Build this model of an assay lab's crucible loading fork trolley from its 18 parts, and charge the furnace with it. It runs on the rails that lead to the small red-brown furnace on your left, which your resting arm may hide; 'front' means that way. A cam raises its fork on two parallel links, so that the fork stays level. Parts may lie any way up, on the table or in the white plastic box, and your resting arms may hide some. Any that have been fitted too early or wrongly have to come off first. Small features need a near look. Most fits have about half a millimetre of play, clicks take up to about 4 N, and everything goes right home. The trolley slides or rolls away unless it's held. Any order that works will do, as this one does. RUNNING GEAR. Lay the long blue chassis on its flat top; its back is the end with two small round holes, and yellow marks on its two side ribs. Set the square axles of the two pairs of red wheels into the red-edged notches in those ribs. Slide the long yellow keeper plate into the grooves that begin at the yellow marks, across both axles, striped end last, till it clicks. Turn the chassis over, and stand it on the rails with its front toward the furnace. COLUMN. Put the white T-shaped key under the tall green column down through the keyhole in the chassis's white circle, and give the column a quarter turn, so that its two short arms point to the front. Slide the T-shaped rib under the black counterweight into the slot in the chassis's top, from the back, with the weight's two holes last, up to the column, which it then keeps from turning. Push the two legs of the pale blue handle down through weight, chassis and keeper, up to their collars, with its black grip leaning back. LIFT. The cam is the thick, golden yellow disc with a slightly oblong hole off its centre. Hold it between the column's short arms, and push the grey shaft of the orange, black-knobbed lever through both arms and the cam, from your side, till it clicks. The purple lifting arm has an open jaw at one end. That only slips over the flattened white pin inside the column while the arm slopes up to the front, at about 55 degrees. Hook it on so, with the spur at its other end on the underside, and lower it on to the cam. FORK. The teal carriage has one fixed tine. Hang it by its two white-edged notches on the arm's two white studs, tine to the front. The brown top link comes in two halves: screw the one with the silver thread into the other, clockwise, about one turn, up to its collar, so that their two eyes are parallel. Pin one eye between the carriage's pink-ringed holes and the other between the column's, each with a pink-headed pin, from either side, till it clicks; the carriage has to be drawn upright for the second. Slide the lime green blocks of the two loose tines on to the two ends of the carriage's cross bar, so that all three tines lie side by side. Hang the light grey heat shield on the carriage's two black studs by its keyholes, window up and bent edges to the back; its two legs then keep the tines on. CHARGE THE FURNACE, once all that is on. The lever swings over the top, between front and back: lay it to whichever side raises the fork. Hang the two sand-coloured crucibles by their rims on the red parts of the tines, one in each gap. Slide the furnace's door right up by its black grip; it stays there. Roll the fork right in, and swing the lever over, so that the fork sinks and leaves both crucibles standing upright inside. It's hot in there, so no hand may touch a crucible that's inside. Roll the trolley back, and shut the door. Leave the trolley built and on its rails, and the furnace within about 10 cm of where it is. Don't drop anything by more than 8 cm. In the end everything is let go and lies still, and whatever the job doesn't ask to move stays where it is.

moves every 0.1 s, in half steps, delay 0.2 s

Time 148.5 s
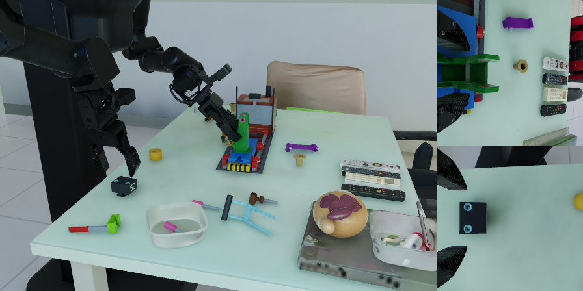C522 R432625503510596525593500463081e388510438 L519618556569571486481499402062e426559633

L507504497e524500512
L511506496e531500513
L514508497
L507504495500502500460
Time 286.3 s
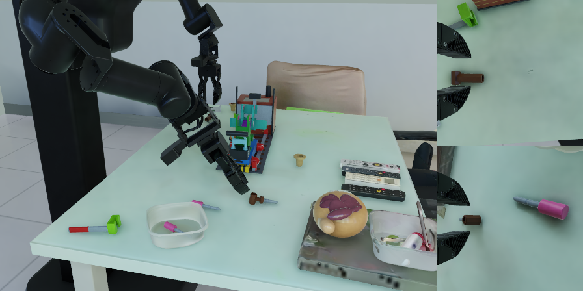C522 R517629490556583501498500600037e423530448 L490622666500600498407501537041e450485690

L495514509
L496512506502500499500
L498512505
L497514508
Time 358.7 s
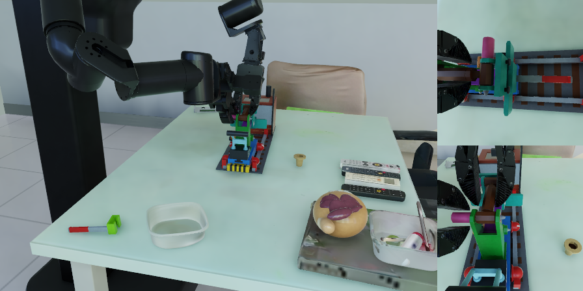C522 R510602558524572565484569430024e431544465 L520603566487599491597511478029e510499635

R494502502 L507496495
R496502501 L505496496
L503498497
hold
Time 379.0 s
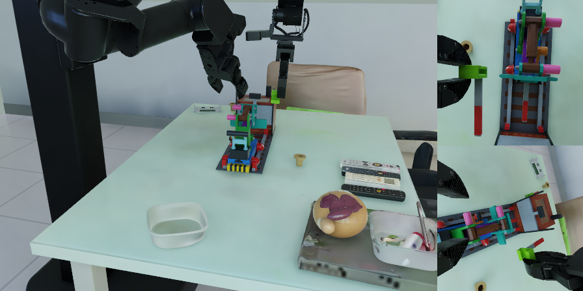C522 R510580546519570569591514460059e437525450 L552591574497600499518502598018e513483625

R515564500496484489500 L503564503
R517560500496486489500e504522520 L497564497
R513554499495490493500e504524520 L494558500
R510544504499492496500 L495546498e499538492
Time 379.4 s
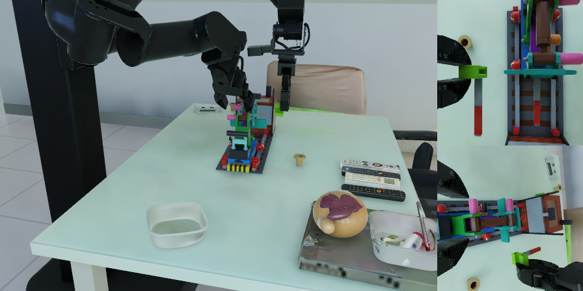C522 R514593546518571568596504471059e439527452 L554604575500600500523500597018e513489621

R510534503499494496500 L495536498e498532494
R507530501499496496500 L491530495
R506522504499496496500 L496524495
R503516501 L498516494
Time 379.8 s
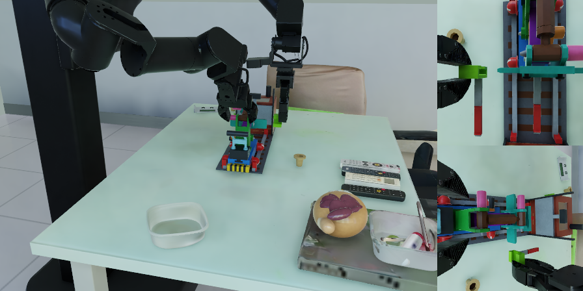C522 R516601547517572568597500476059e440530455 L553612575500600500522500597018e513495620

R503510503 L492508497
R503510507 L487504499
R502512510 L484504502
R504512509 L487504501
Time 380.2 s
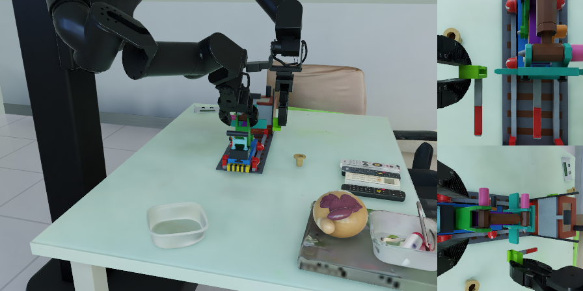C522 R517603547517572567597499477059e441531456 L552614575500600500522500597018e513497619

R505510507 L487504501
R504504505 L491502499
hold
hold
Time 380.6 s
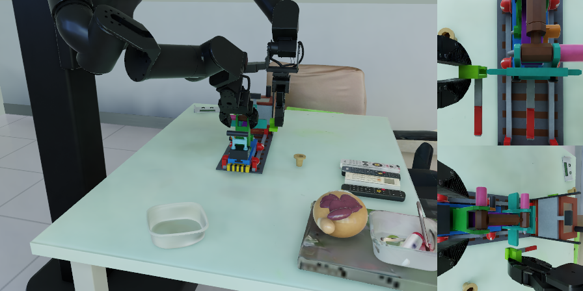C522 R517605550516572568597500477059e442532458 L550614575500600500523500597018e513496621

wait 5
R504514511
R506524521
R503526523
R502520516
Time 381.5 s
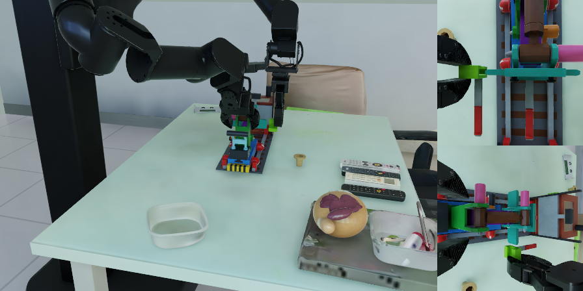C522 R518607551517572567597499477059e442533459 L550614575500600500523500597018e513496622

R503516514
R503514512
R502514510
R500510506
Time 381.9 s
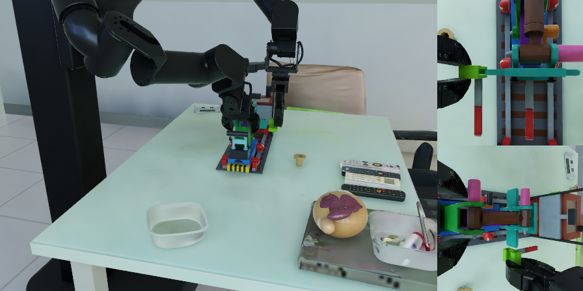C522 R519611555517572568597499477059e444535463 L550614575500600500523500597018e513496622

R500508506
R501508508
R502512510
R500508506502498499460
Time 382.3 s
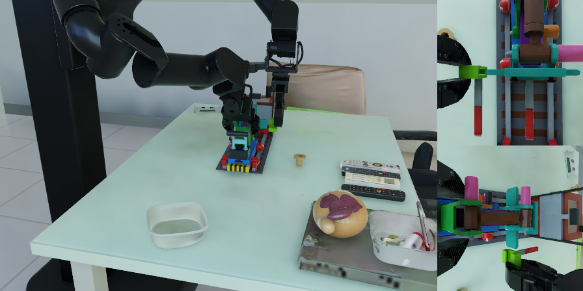C522 R519612556517572568597499477059e444536465 L550614575500600500523500597018e513496622

R499504503502498499460
R497502499501500502460
R499502498498500501460
R499502498498500501460
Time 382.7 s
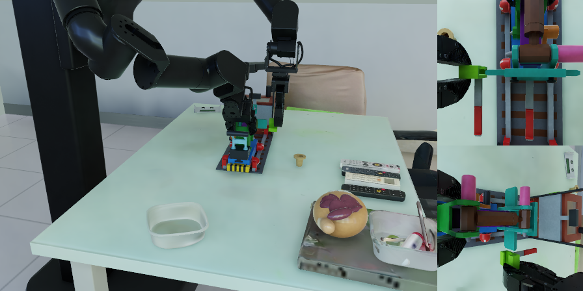C522 R519613557516571568597499478042e445537466 L550614575500600500523500597018e513496622

R499502496498500501460
hold
hold
hold
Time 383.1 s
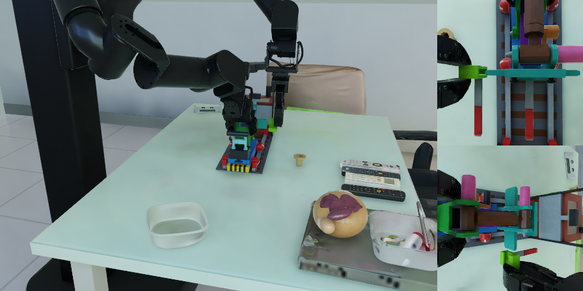C522 R519613557516571568597499478042e445537466 L550614575500600500523500597018e513496622

hold
L499498503
L498496505501500497490
L493496505
L486500503
L490500502
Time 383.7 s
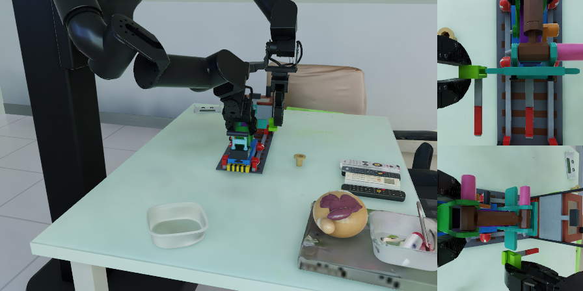C522 R519613557516571568597499478042e445536466 L549614576501600500523499597018e513495623

L491500504
L489500504
L491502504
L491502504
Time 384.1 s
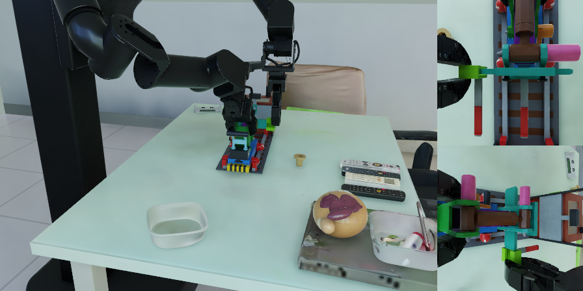C522 R519613557516572568597499478042e445536466 L547614576501600500523499597018e513495625

L489502504
L491500504
L491500504
L489500504
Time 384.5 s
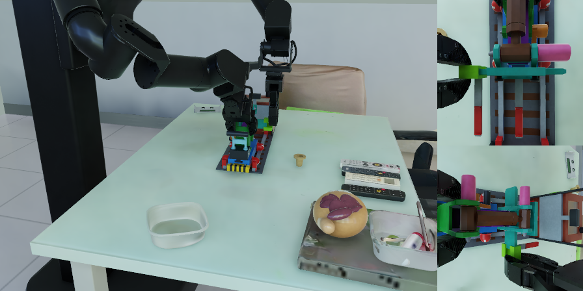C522 R519613557516572568597499478042e445536466 L545614577501600500523500597018e512494627

L487502505
L487500505
L485500506
L485500506
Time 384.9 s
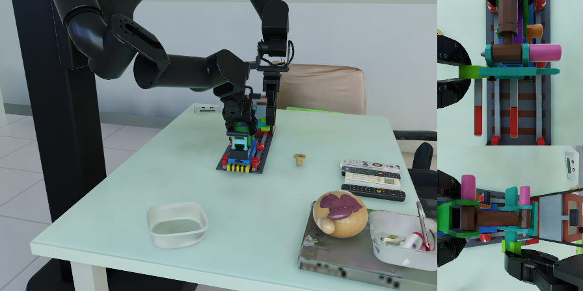C522 R519613557516572568597499478042e445536466 L543614577501600500523500597018e512494629

L484502504
L486502503
L489502504
L493500505
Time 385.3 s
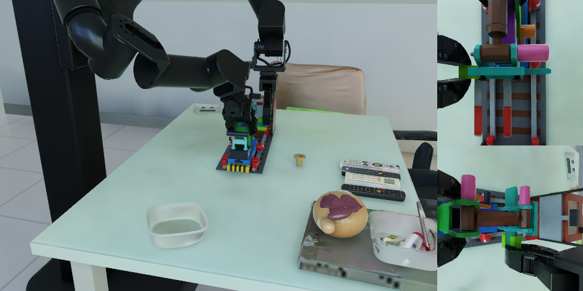C522 R519613557516572568597499478042e445536466 L540614578501600500523500597018e512493630

L493500505
L493500505
L494502502
hold
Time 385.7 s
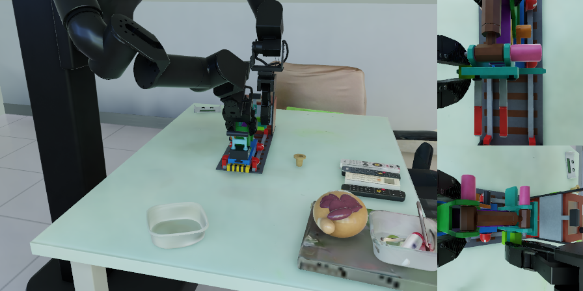C522 R519613557516572568597499478042e445536466 L539614578501600500523500597018e512493632

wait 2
L499502503500500500516
L499500503500500500516
L499500503500500500514
L500500500500500500506
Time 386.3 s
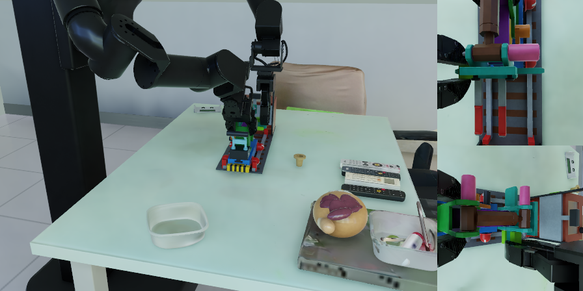C522 R519613557516572568597499478042e445536466 L538614578501600500523500597024e512493632

hold
hold
hold
hold
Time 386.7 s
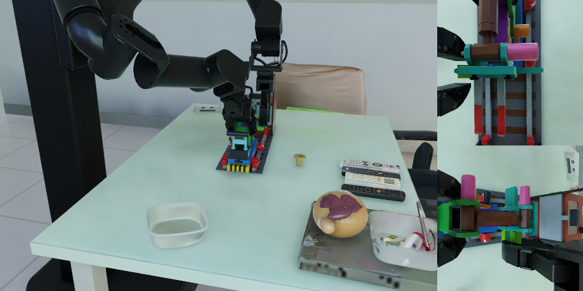C522 R519613557516572568597499478042e445536466 L538614578501600500523500597033e511492633

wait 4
L500472500
L500442500
L500412500499498498500
L498398501500498496500
L489404526504492490507
L482414551506486483507
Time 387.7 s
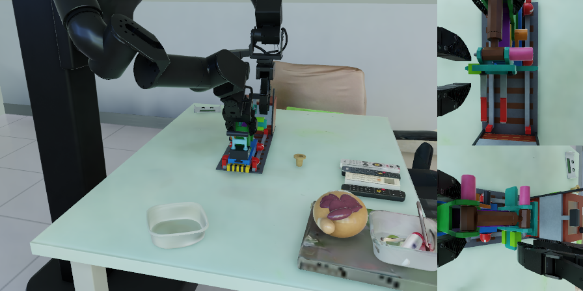C522 R519613557516572568597499478042e445536466 L538599580502600502521497598033e509486640

L473444562508486482505e457486591
L471468561508486484500e458504577
L470480553507486486500
L473488556507488484500
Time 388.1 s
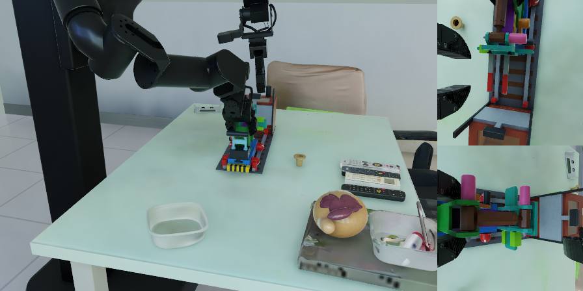C522 R519613557516572568597499478042e445536466 L534587593514598510509488599040e502480655

L473496562506490483500
L469500562507490484500
L469500562504494483500
L470500564501496482500
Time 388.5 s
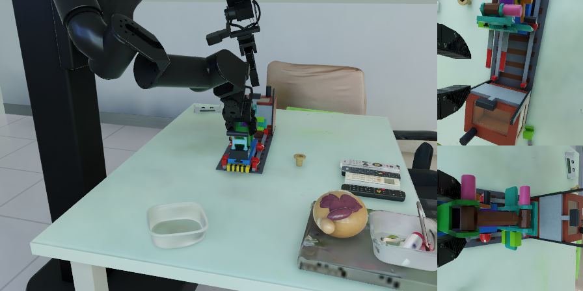C522 R519613557516572568597499478042e445536466 L531585604525596516500483599040e494483666

L468502565500496483500
L469500562500500483500
L468502565500500483500
L468502565497500482500
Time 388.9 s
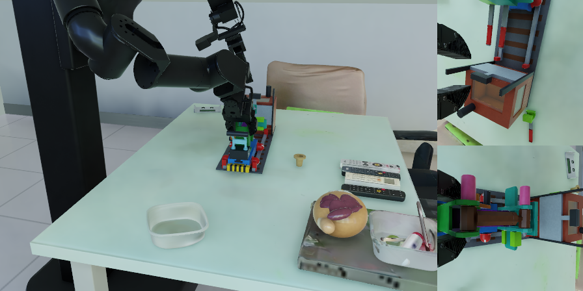C522 R519613557516572568597499478042e445536466 L526585619539590519495482598040e475490680

L468502565495502483500
L470500564493502483500
L474498564495500483500e357508515
L474510564494502485500e376486503
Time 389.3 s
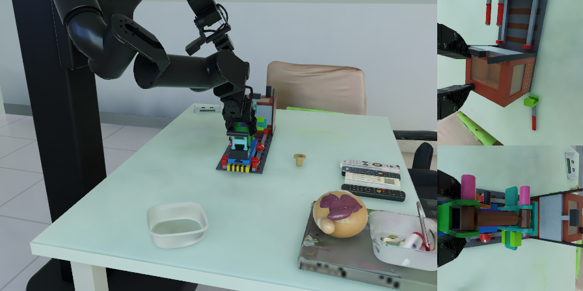C522 R519613557516572568597499478042e445536466 L521585633552584516495485599040e448497689

L472526563491506489500
L473530562492504490500
L478544552494502491500
L483558539495502493500
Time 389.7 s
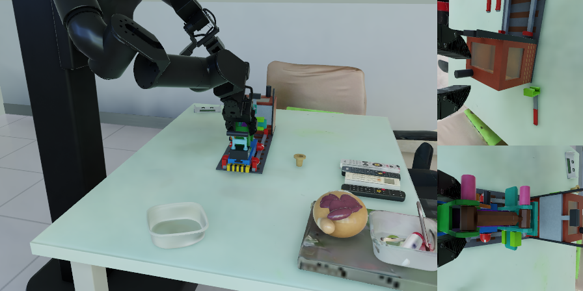C522 R519613557516572568597499478042e445536466 L517589645561579508498491600040e425497689

L479568534494502496500e495500498
L482570531494500496500e507506501
L483574526497502497500
L485572521497504497500
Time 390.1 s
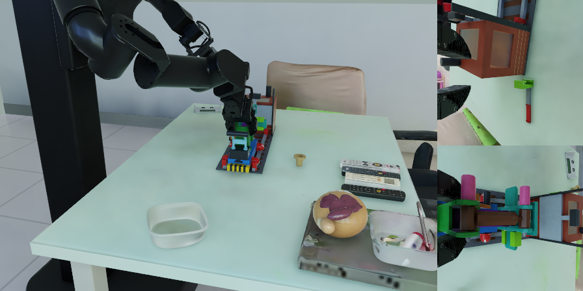C522 R519613557516572568597499478042e445536466 L514600652566575504499496600040e419498688

L489570522
L490566519497502497500
L494552513
L493544514497500499500
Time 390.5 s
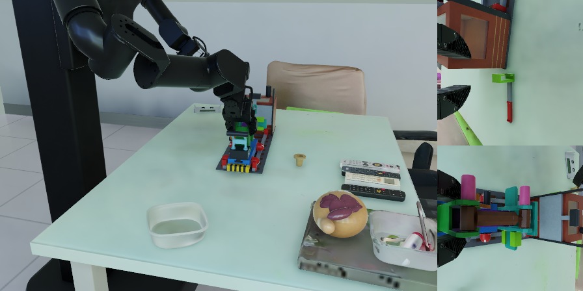C522 R519613557516572568597499478042e445536466 L512614656568573501501498600040e420503687

L497534510497500497500
L497528510
L499522507
L500514504499502498500e474524484
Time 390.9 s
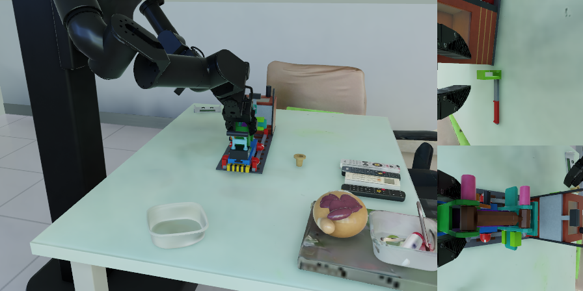C522 R519613557516572568597499478042e445536466 L511621659569573500501499600040e420508686

L499512503e467526481
L500512506
L506508504
L500512504497500499500e475524482
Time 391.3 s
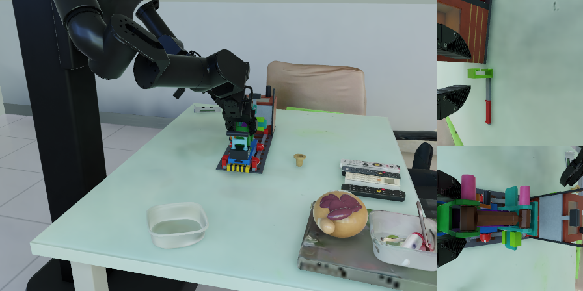C522 R519613557516572568597499478042e445536466 L510625659569572499502500600040e416513683

L497514503e469528476
L500506506
L508498503
L505498502
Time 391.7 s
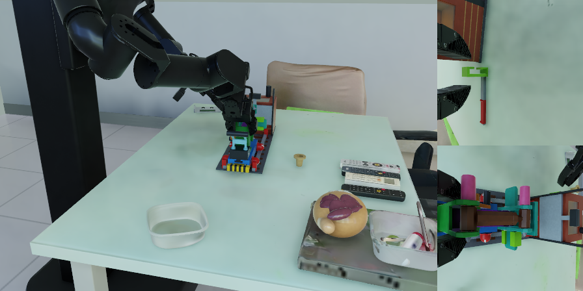C522 R519613557516572568597499478042e445536466 L510627660569572498502501600040e413517680

hold
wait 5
L512512497
L523524497
L522524495e494542474
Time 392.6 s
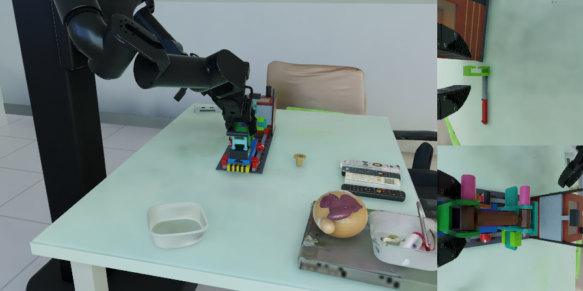C522 R519613557516572568597499478042e445536466 L511627660570572498502501600040e412518680

L517518495e486540471
L517512500
L520508501
L511512500501500497500e491528478
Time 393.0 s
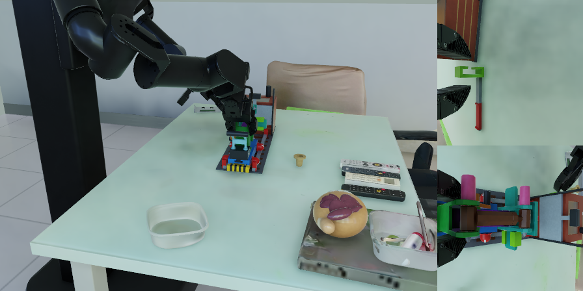C522 R519613557516572568597499478042e445536466 L516632660570572498502501600040e412525675

L505510496e482528473
L506508500
L513506501
L511510500
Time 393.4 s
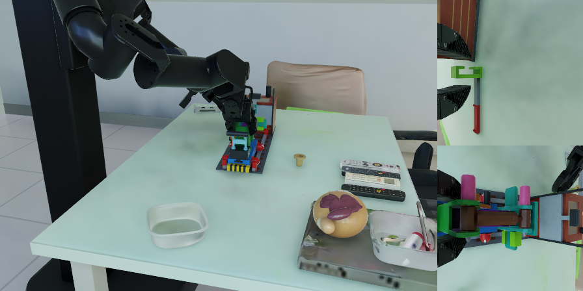C522 R519613557516572568598499478042e445536466 L517634660570571498502500600040e411529672

L505508496498500501460e493518481
L501504497498500501460e489514483
L503498501500500500471
L504496500502502499483
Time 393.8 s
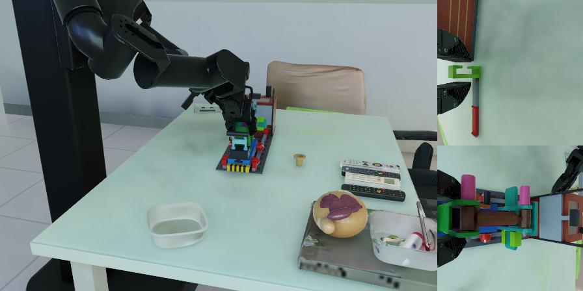C522 R519613557516572568598499478042e445536466 L518636660570571498502501600018e411532670

L504496499500500500482
L503496497500500500482
hold
hold
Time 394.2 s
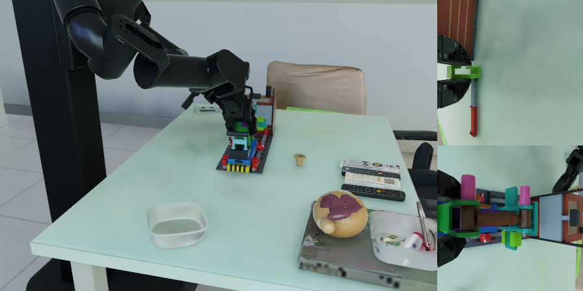C522 R519613557516572568598499478042e445536466 L519635660570571498502501600018e411532670

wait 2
L498474501
L497446499
L484426481499502498490
L465422460500506500490
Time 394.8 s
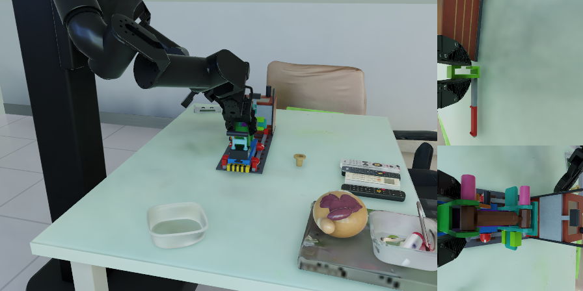C522 R519613557516572568598499478042e445536466 L518632660570572498502500600019e409530671

L449426447501506502490
L446428446500506500490
L444430443
L443430445499504503490
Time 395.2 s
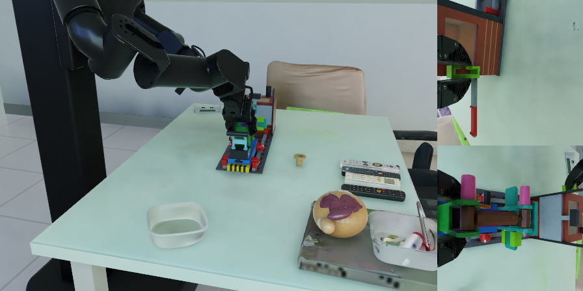C522 R519613557516572568598499478042e445536466 L512616651570571496506500600019e402519674

L444430443499506503490
L445430444500506500490
L451436449500506500490e478432505
L455442453e488432507
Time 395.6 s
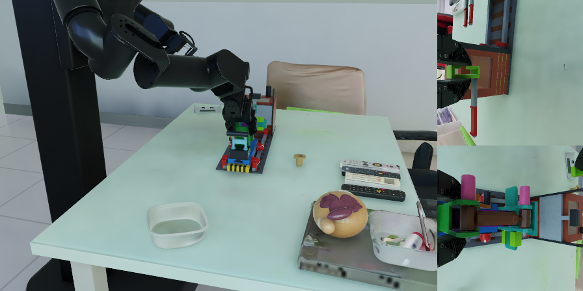C522 R519613557516572568598499478042e445536466 L500600638569572493510500599019e394505674

L462454459499504503490
L466462464
L476468477500502500490
L479474480
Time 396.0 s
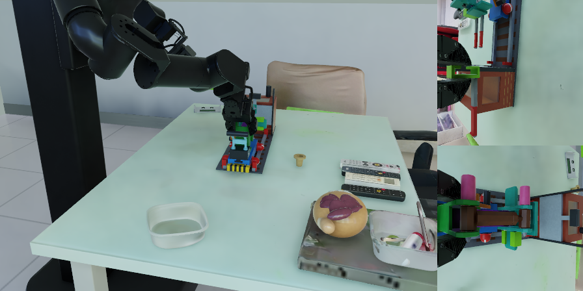C522 R519613557516572568598499478042e445536466 L492590630569572491513501599019e390494674

L487488490e505478507
L494496496e510490509
hold
hold
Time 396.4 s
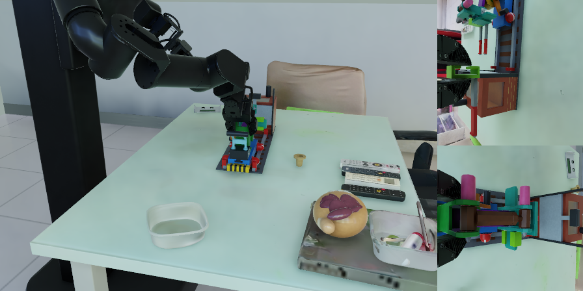C522 R519613557516572568598499478042e445536466 L490586627569572490513501599019e390490674

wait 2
L499502503e503498501
L499502509503502501490e504494505
L496502517507502501490e507486506
L495498526510504503490e509478507
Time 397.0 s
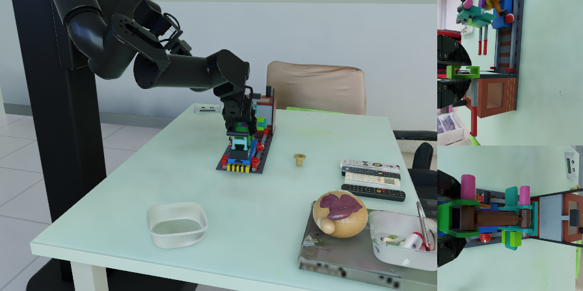C522 R519613557516572568598499478042e445536466 L489587628569572490513500599019e391488675

L496496532512504502490e512470508
L495496536513506501490e515466511
L494494539514506503490e520460513
L495494545517508504490e528454515
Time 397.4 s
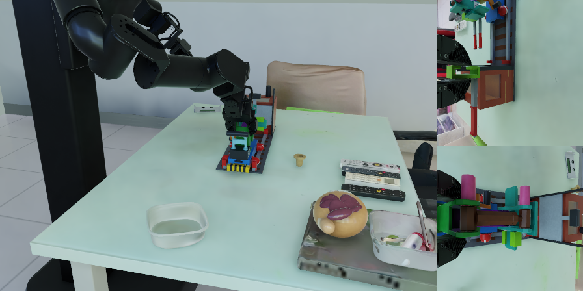C522 R519613557516572568598499478042e445536466 L488586633567574494516493598019e393483676

L497490546519510503490e532450515
L498488548520512503490e536446515
L499488546520514503490e543444515
L502486542520516503490e551442514
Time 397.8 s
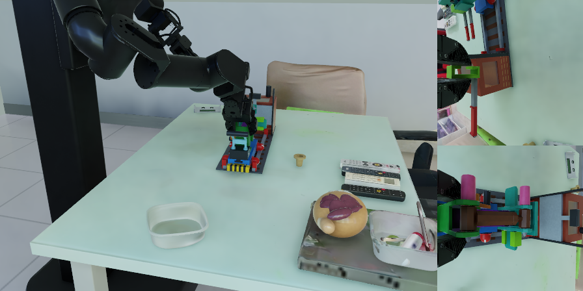C522 R519613557516572568598499478042e445536466 L487585641565576498522483596019e398475679

L504486537519518503490e556442512
L508486529519520503490e563444511
L510488520517522504490e571450510
L512490508515524505490e577454508
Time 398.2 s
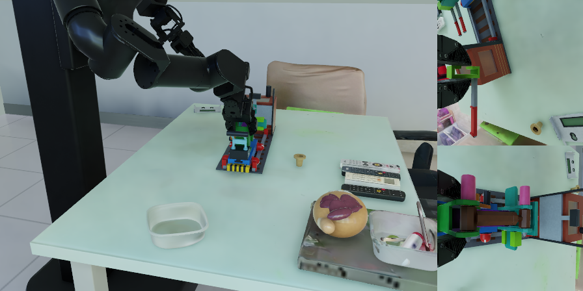C522 R519613557516572568598499478042e445536466 L488582650564577502534470589019e410463682

L513494499513524506490e582460506
L514498486510526504490e588466503
L513502473507528506490e591474502
L510506461504528505490e594484499
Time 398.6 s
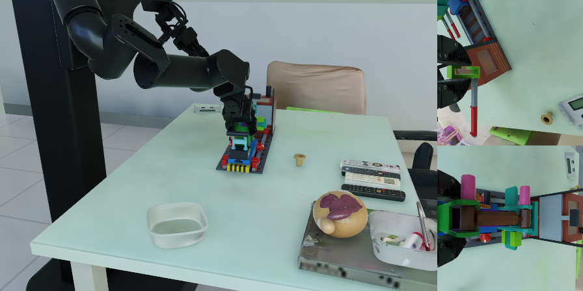C522 R519613557516572568598499478042e445536466 L490580649561579498550464579019e426455683

L508512449500526506490e594494499
L501518437497526508490e594504497
L497518428491526506490e591514496
L489522420488524507490e588524494
